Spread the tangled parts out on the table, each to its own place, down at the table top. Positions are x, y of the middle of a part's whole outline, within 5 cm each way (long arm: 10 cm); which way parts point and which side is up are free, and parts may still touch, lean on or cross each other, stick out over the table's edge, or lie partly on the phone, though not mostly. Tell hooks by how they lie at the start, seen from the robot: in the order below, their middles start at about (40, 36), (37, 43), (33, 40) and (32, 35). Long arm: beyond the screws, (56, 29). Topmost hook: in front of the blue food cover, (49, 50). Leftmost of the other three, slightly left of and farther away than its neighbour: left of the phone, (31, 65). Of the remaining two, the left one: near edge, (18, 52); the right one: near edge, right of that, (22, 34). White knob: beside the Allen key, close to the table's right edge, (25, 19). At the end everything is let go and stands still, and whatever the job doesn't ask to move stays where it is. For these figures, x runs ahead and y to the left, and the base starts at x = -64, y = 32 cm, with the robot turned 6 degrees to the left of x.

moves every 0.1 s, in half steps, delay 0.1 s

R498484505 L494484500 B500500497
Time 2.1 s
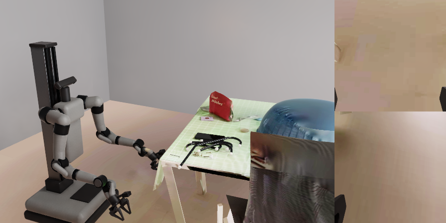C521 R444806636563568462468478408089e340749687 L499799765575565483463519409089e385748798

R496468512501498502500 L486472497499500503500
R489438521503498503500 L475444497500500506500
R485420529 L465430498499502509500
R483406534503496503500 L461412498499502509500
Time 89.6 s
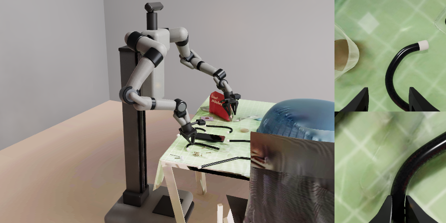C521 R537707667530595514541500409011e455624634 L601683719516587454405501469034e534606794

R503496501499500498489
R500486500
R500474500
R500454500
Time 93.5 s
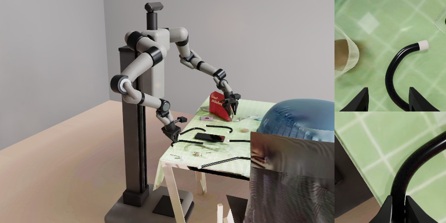C521 R513705671527594522562500421011e448607621 L601683719516587454405501469034e534606794

R511496507501500497525
R514492503501500497525
R507492508504500499520
R505494509
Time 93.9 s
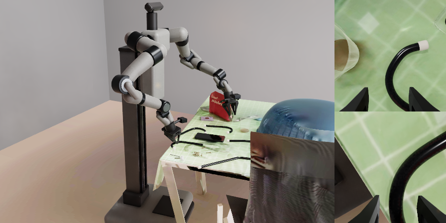C521 R514706671527594522562500421033e449607621 L601683719516587454405501469034e534606794

R505496507
R504494505
R502496506
R499496504
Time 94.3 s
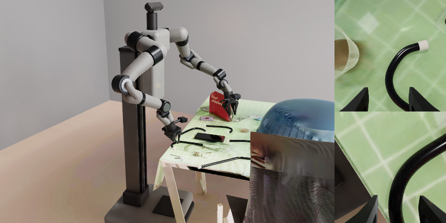C521 R514705671528593523562500421034e449607621 L601683719516587454405501469034e534606794

R501498502
R501498502
hold
hold
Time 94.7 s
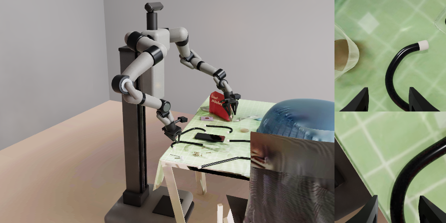C521 R514705671528593523562501422034e449607621 L601683719516587454405501469034e534606794

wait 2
R497484499
R497472497
R495448493
R490436484
R488428485498500494500
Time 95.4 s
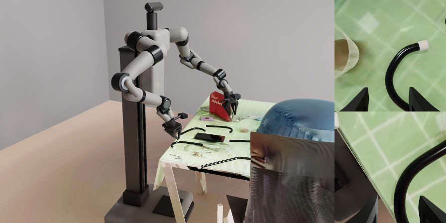C521 R514698673528592525562502421034e449602618 L601683719516587454405501469034e534606794

R488428483499500492500
R486444484e517424470
R491458488499500498500e520438480
R506478481
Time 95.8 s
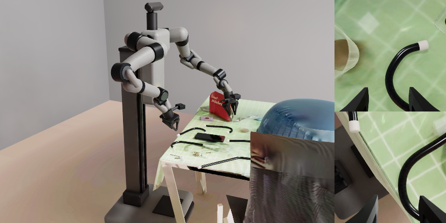C521 R511686673531591527562503422034e451590613 L601683719516587454405501469034e534606794

R508490482494500496500
R501496496
R499498496
R498500494
R499498496
R499498496
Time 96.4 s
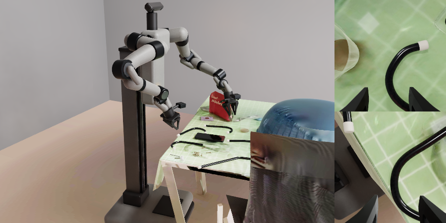C521 R513684670532591526562500422034e452587612 L601683719516587454405501469034e534606794

hold
hold
hold
hold
